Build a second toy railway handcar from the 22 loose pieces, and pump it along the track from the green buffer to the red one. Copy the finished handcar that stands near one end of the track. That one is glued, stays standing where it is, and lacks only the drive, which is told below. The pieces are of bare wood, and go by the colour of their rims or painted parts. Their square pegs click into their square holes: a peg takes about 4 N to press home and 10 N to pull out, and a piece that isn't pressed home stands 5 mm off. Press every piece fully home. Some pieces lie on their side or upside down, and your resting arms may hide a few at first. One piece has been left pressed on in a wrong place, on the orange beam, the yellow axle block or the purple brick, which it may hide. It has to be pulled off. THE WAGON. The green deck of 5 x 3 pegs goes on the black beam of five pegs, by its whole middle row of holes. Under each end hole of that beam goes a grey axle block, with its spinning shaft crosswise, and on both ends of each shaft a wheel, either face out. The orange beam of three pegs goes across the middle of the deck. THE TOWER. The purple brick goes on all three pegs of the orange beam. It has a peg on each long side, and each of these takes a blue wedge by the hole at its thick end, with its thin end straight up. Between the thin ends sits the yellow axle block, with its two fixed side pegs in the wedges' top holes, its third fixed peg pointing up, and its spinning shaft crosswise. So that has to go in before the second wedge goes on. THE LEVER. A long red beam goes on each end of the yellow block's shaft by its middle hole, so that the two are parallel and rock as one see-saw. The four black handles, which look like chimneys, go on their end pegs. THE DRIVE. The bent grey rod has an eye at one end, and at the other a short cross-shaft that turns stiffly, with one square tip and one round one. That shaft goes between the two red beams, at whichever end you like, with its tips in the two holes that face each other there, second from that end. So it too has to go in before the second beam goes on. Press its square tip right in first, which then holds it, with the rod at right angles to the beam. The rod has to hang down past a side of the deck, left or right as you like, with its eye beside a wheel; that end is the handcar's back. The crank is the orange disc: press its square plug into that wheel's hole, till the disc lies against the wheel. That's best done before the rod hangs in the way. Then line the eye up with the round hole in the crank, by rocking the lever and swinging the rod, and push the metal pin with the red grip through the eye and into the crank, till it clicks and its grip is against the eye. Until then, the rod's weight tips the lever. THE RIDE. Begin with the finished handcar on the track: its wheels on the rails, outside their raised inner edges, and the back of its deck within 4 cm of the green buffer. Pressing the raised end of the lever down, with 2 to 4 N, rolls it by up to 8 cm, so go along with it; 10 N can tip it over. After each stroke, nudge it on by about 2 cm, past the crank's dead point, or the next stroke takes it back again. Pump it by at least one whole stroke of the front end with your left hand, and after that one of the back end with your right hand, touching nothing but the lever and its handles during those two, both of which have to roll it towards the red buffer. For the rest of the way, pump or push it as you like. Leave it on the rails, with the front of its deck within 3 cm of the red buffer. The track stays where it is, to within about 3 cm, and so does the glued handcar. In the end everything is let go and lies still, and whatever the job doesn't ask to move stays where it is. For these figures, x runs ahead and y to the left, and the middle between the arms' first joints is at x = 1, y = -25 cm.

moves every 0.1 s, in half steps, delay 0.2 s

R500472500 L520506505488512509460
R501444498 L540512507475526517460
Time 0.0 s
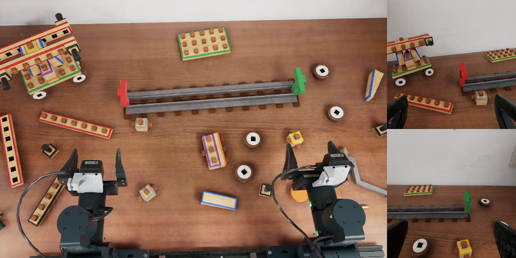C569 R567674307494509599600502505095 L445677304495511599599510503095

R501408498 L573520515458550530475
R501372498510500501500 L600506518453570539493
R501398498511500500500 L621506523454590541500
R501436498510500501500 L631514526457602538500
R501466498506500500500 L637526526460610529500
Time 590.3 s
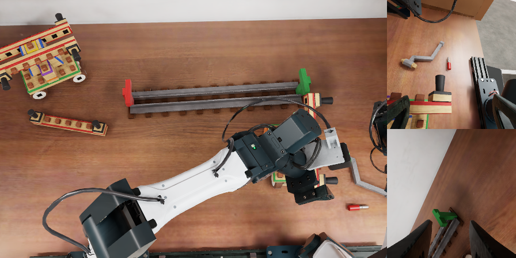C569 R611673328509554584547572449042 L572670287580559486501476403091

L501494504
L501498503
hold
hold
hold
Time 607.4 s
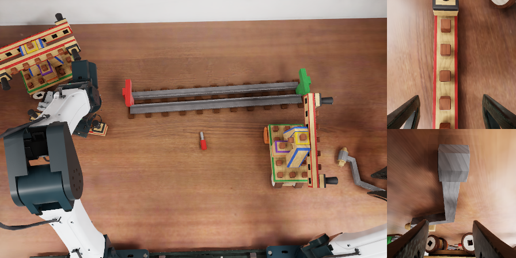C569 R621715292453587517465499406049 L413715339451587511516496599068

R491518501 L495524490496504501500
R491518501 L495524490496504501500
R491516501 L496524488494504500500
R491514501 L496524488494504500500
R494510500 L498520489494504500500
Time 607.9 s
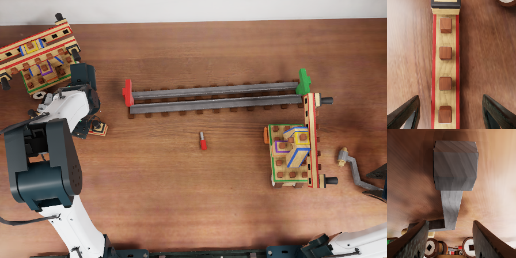C569 R619718293453587517465499406049 L411718339451587511516496599068

R494508498 L500516487494504500500
R496506499 L502512488496504499500
R498504499 L503510491
R498504499 L504510489
R500504500 L503506492
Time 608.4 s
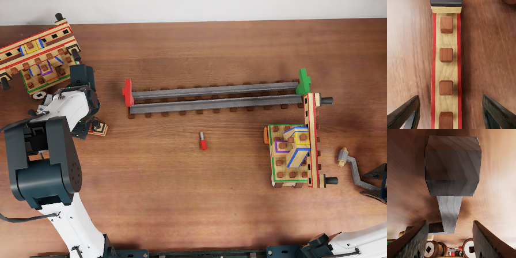C569 R618719293453587517465499406049 L411719338451587510516497599068

L501502496
hold
hold
hold
hold
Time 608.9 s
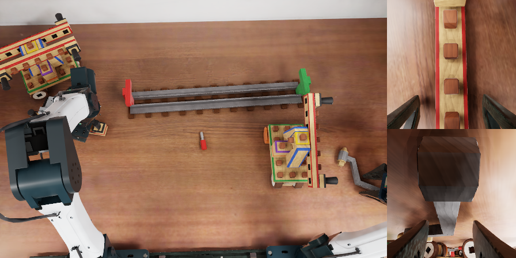C569 R618719293452586516465498407049 L411720337452587510518499598068

R502500501501498498460 L499496502500500500460
R502500501501498498460 L499496502500500500460
R502500501501498498472 L499496502500500500460
R502498501500500500488 L499496502500500500469
R500498500500500500490 L499496502500500500470
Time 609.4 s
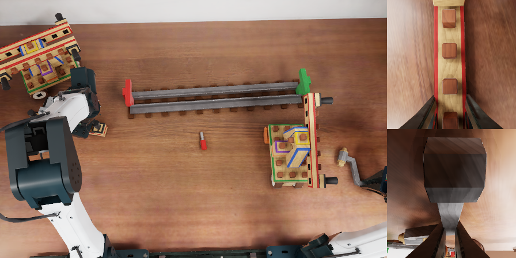C569 R618719293452586516465498406011 L411720337452587510518499598031

R502500501501498498490 L499496502500500500470
R502500501501498498490
L499496504
L499496504
L499496504
L499496504
L499496504
L499496504
L499496504
L499496504
L499498504
L499498504
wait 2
L500468500
L500440500
L510390497499504508490
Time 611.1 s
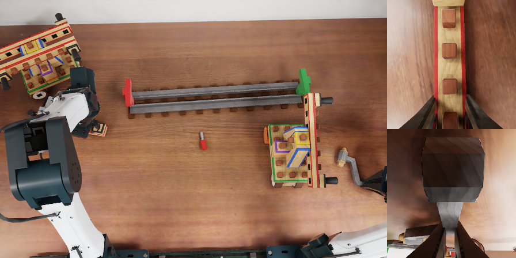C569 R618719293452586517465498406011 L411720337452588508518500598031

L519348494499510515490
L542334489487534531490
L561344483472558545490
R500470500 L567374483457578551490
R500440500 L557394488451586551490
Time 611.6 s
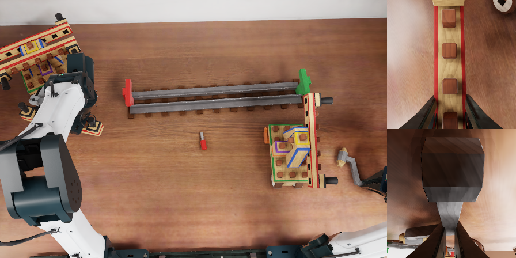C569 R618719293452586517465498406011 L418696331446584503530517594031

R512392513507500492490 L546404495447590549490
R532352530515502480490 L545406499444594546490
R538332556524498468490 L547412504440594545490
R531332570530494464490 L549418504438596544490
R505340584533490467490 L553428506436594543490
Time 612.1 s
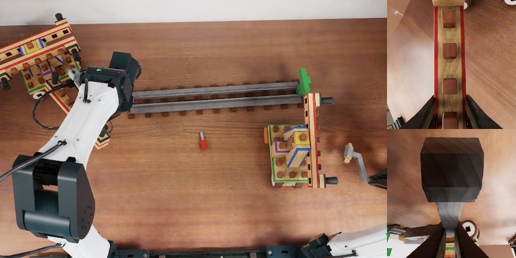C569 R619701295455588516468501405011 L431681328431571510566557549031

R484346590535490472490 L556434503432594544490
R456354597537488479490 L561442500431594546490
R437360601539484484490 L566450500431592546490
R414372601539482492490 L570460495430592548490
R398382598537480498490 L572466493430590548490
